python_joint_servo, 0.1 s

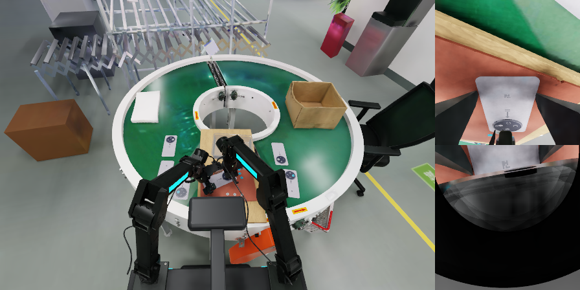R joints 28 131 117 -75 1 102, 400 -52 84, 0 -1 -100, 96 26 0, 12. L joints -23 111 78 -38 17 38, 372 41 71, 17 -37 -91, 90 44 -1, 74. Camera -104 27 922, 64 -2 -76, -1 -100 2
right.servo_j([0.487, 2.292, 2.036, -1.306, 0.022, 1.772])
right.gripper.move(0.012)
left.servo_j([-0.406, 1.937, 1.358, -0.671, 0.289, 0.656])
left.gripper.move(0.074)

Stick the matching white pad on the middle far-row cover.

right.servo_j([0.486, 2.286, 2.038, -1.306, 0.020, 1.772])
right.gripper.move(0.000)
left.servo_j([-0.406, 1.935, 1.356, -0.651, 0.290, 0.663])
left.gripper.move(0.058)
